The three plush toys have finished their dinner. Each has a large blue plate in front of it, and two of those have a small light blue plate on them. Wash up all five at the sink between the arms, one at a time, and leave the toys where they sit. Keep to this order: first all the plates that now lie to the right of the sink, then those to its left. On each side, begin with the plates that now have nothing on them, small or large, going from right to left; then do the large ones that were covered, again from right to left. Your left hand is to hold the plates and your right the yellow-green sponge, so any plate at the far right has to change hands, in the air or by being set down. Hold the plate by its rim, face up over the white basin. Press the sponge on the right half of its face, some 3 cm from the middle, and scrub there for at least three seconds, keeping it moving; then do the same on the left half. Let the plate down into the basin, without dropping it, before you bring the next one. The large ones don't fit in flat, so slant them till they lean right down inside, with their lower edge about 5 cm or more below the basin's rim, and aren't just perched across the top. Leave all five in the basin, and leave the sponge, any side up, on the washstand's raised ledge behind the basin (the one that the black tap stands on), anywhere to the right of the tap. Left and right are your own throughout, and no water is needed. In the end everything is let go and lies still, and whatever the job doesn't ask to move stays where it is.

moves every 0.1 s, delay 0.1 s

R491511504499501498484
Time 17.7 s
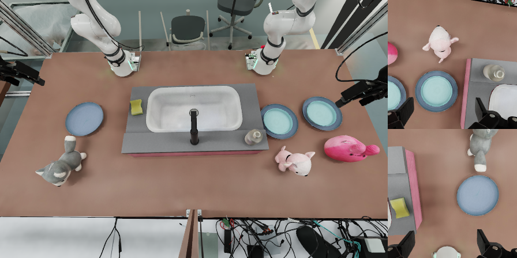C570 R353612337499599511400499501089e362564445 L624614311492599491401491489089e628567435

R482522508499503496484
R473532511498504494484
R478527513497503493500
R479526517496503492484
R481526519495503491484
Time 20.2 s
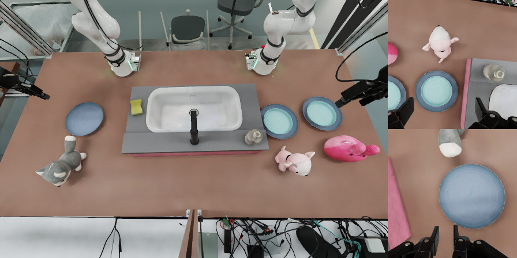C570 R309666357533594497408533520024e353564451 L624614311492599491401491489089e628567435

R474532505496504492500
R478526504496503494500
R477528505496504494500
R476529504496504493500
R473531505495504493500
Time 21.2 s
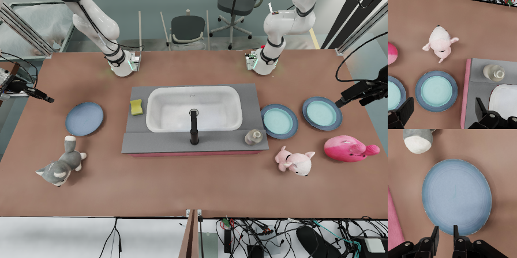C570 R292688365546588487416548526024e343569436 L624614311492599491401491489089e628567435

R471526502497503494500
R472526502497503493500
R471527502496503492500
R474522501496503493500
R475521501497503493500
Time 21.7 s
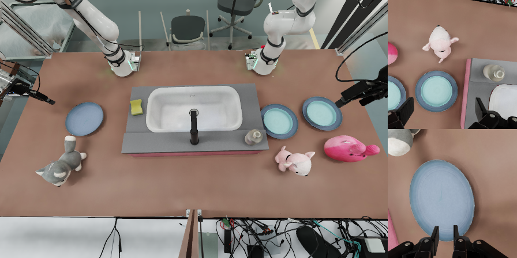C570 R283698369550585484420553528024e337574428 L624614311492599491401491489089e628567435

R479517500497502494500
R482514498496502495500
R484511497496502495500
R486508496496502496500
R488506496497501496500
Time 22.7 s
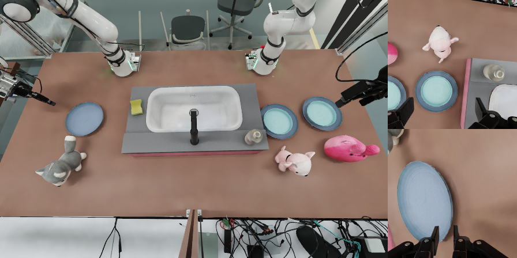C570 R274709373556581480425559531024e326584420 L624614311492599491401491489089e628567435

R495500494497501497500
R497498493497500498500
R497497492497500498500
R498496492497500498500
R498496493497501498500
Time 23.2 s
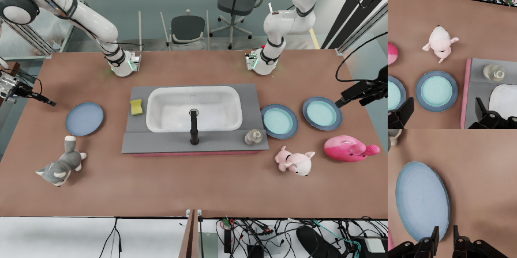C570 R273710372556580480426560530024e325585419 L624614311492599491401491489089e628567435

R497497495497501498500
R497499497
hold
hold
hold
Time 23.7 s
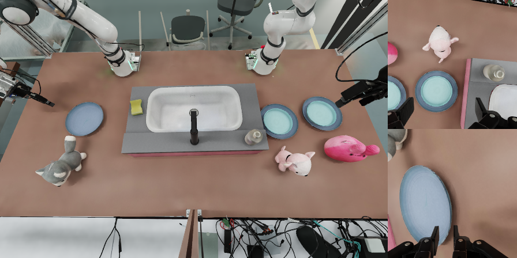C570 R272709371558578477427562529024e324586419 L624614311492599491401491489089e628567435

hold
hold
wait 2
R510511497
R519522494
R523528493
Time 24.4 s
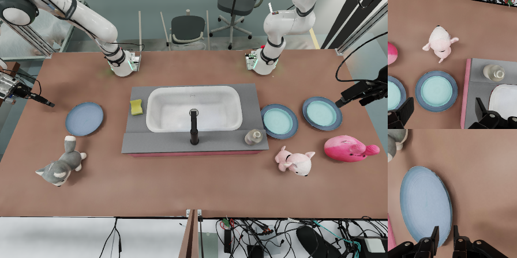C570 R273710370558578477428563529024e324586418 L624614311492599491401491489089e628567435

R526535493
R526536495501500503500
R524532496501500503500
R519524498501500503500
R516519499501500503500
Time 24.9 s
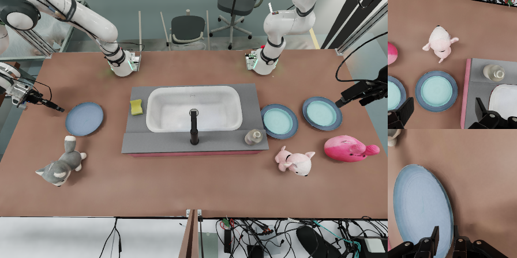C570 R282722366559577477428563529024e324589415 L624614311492599491401491489089e628567435

R513516500
R511515500
R511514501
R510513501
R509513502
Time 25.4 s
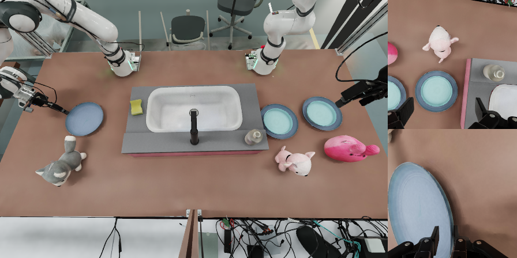C570 R285726365559578477428563529024e324590413 L624614311492599491401491489089e628567435

R509512502
R509512502
R508511502
R507508503
R505506503
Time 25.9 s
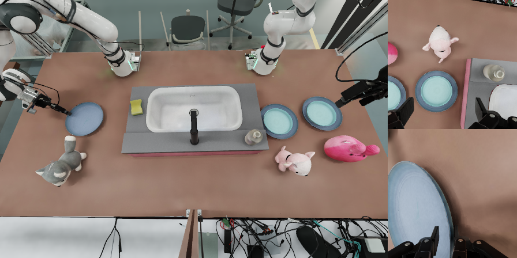C570 R287729364559578477428563529024e324591412 L624614311492599491401491489089e628567435

R504505504
R503504504
R504504504
R504503503
R504500503
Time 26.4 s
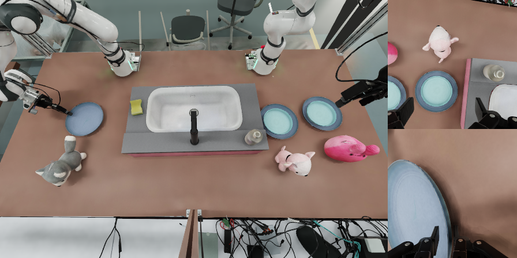C570 R288730365558579478427562529024e325591412 L624614311492599491401491489089e628567435

R502498502
R500496501
R499495501
R500495501
R500496500
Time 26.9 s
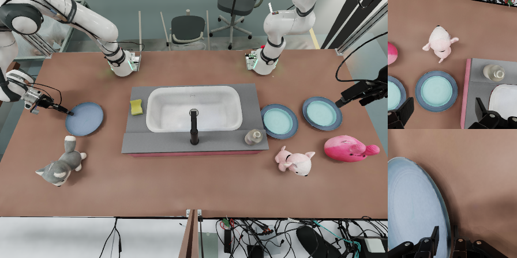C570 R288731365557579478426561530024e325590412 L624614311492599491401491489089e628567435

R501497500
hold
hold
hold
hold
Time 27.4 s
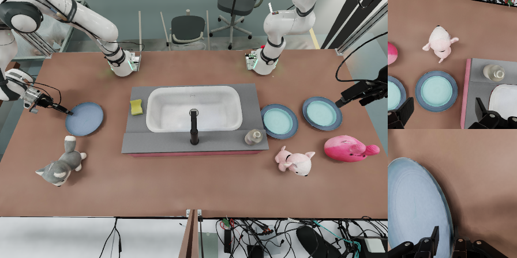C570 R288730365557579477427561529024e326589412 L624614311492599491401491489089e628567435

R500501500500500500476
R500501500500500500476
R500501500500500500476
R500501500500500500492
R500500499500500499493
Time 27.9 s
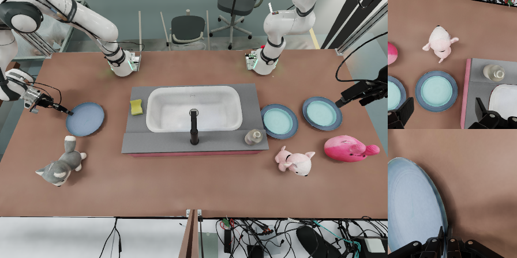C570 R288730365557579477426561530007e326588413 L624614311492599491401491489089e628567435

R500500499500500499493
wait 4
R504479503
R509458507500499499493
R522440506500496499493
R534428505501494500493
R547424504502492500493
R554426503502491500493
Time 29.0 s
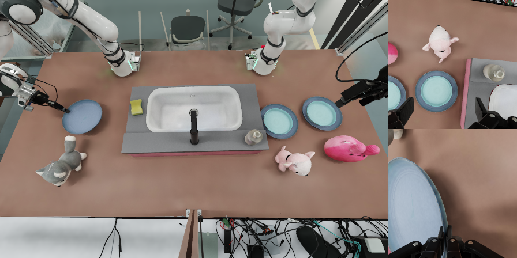C570 R293715363558578479426562525007e332582419 L624614311492599491401491489089e628567435

R556430504503490500493
R554434505503490501493
R552436505503490501493
R550437505503490502493
R535454506503493502493
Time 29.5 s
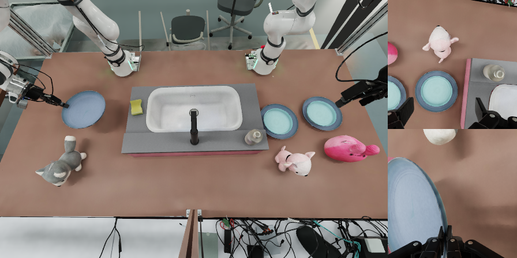C570 R313691360561578487424563514007e344570433 L624614311492599491401491489089e628567435

R519472508503497502493
R506487511503499502493
R499497512504500502493
R498499511504500502493
R496498509504500502493
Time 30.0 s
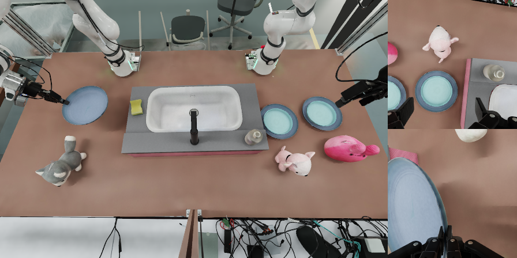C570 R319685361561578489423562512007e348567440 L624614311492599491401491489089e628567435

R497496506
R498495504
R498495502
R499495501
R500497501
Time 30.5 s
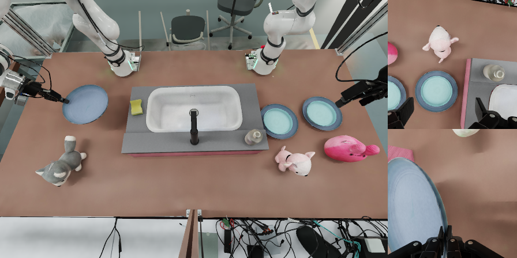C570 R318685362560579490422561514007e348567440 L624614311492599491401491489089e628567435

hold
hold
R502501500
R501502500
hold
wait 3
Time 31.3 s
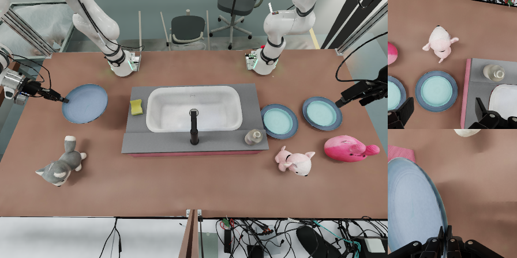C570 R318684363560579491422561514007e348566441 L624614311492599491401491489089e628567435

hold
R514499499 L487506506500500502486
R529497499 L475513511500501504486
R542495499 L463519517500501507487
R535494499 L468515516500500506500
R538492499498501501493 L466514521499500507485
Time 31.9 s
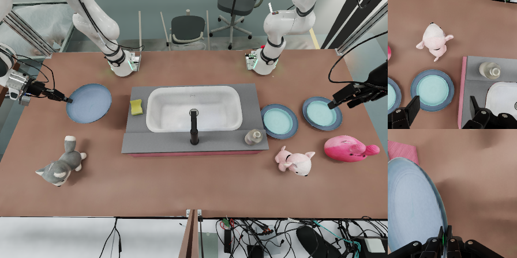C570 R325684363561579493423562514007e350566443 L619618312489599493401489491075e628566436

R541491499497502501493 L464513523499499508485
R546491499497502501493 L459516526499499509486
R537493497497502501493 L468512522499499507500
R540492496497502500493 L467513523499499507485
R542492495497503500493 L464514523499499507486
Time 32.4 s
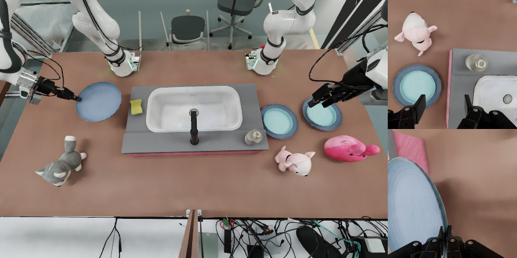C570 R340682364560580494421560513007e355564452 L606624318481598494402481493059e627565441

R548492494497503499493 L459517524499499508487
R539492493496503499493 L468513521499499507500
R541491493496504498493 L467513522499499507486
R543490492496504498493 L466513523498498508486
R549489492496504498493 L460515524498499509487
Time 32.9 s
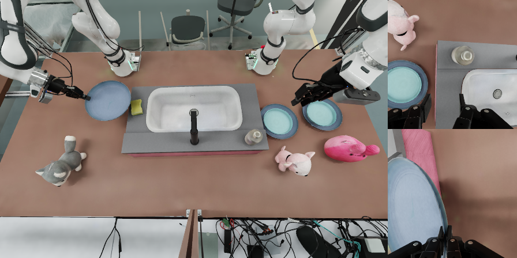C570 R353681365559580495421559513007e358563459 L594630323474596495404474495031e626564446

R540490492496504498493 L469511521499498507500
R542490493496504498493 L468512522499499507495
R544489493496504497493 L466513522499499507495
R550489492496504497493 L461515524499499508495
R540490492496504497493 L469511521499499507500
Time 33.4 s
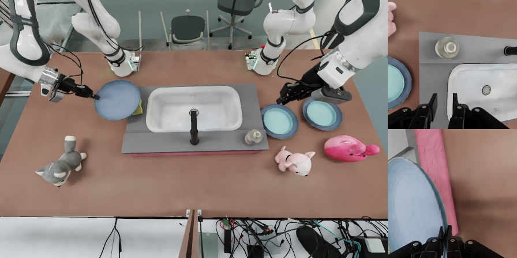C570 R368679365559581495421559513007e361563465 L582637329467594496406466496026e626564450

R542490493496504497493 L469512522499499507500
R544490493496504497493 L467512522499498508500
R549490493496504497493 L462514524499499508500
R540491493496503497493 L471510520499499506500
R542491494496503497493 L470511521499499507500
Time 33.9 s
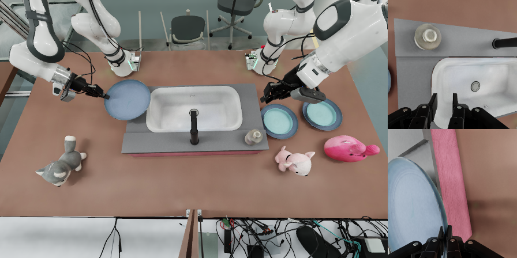C570 R383678365559581495420559513007e363564469 L569643335460592497409460496026e625564453

R544491493496504497493 L468511521499499508500
R550492493496504497493 L463514523498500509500
R540492494497503497493 L472510520498500506500
R541493495497503497493 L471510521498501506500
R543493494497504496493 L469510521498501507500
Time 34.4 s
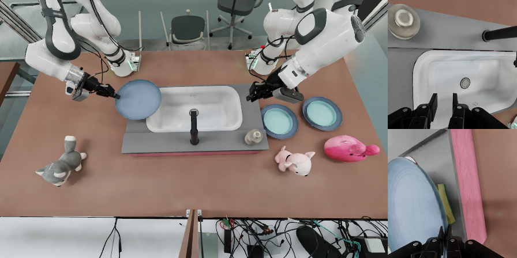C570 R395678365558581494420558513007e364564471 L559649340454589498411454496026e624564454

R549493493497504496493 L464513523498501509500
R540493494497504497493 L473510519498501507500
R542494494497503497493 L473511520498501507500
R544495494497503496493 L470511519498501507500
R550495494498503496493 L464514521498501508500
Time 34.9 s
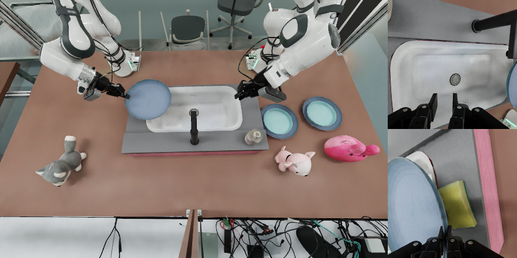C570 R410678365558581493420559512007e365564471 L546654347447585499415447496026e624564454

R540496494498503496493 L473511517498501507500
R542498493499503497493 L471513516498501507500
R545499491499504496493 L469515515498501507500
R551500490499504496493 L463518517498501508500
R542500489499503496493 L471515513499501506500
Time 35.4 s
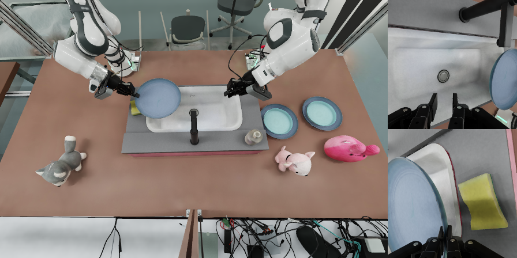C570 R424678366559581491420559512007e366564471 L534659353440580499420440498026e622564454

R545500488500502497493 L471516513499501506500
R549499486500503496493 L471516512499501506500
R553499485500503496493 L469516512499501507500
R547499486500503496493 L474514510499501505500
R543500486500503496493 L484509506499501503500
